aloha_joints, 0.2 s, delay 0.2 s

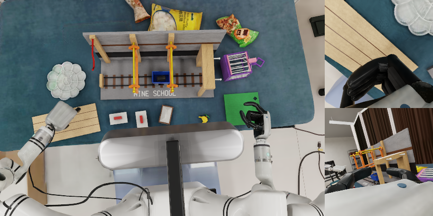R joints -10 -86 13 -99 -82 72 54, 310 -314 162, 66 70 26, 75 -61 -26, 28, tips 1 100 119, -13 126 147, -18 70 92, -34 75 80, -51 77 69. L joints -34 -71 16 -68 100 65 3, 350 366 54, -3 -6 -100, 75 -67 2, 61, tips 1 88 129, 16 141 147, 20 69 88, 37 74 78, 53 78 69. Camera 193 3 1127, 15 -1 -99, -10 -100 0
[-0.591, -1.235, 0.276, -1.182, 1.738, 1.139, 0.060, 0.59, 0.001, 0.088, 0.129, 0.016, 0.141, 0.147, 0.020, 0.069, 0.088, 0.037, 0.074, 0.078, 0.053, 0.078, 0.069, -0.181, -1.499, 0.224, -1.734, -1.428, 1.263, 0.951, 0.27, 0.001, 0.100, 0.119, -0.013, 0.126, 0.147, -0.018, 0.070, 0.092, -0.034, 0.075, 0.080, -0.051, 0.077, 0.069]

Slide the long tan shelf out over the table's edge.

[-0.577, -1.326, 0.286, -1.062, 1.747, 1.119, 0.096, 0.67, 0.001, 0.087, 0.130, 0.016, 0.141, 0.147, 0.020, 0.069, 0.088, 0.037, 0.074, 0.078, 0.053, 0.078, 0.069, -0.181, -1.499, 0.224, -1.734, -1.428, 1.263, 0.951, 0.32, 0.001, 0.100, 0.119, -0.013, 0.125, 0.147, -0.018, 0.070, 0.092, -0.034, 0.075, 0.080, -0.051, 0.077, 0.069]
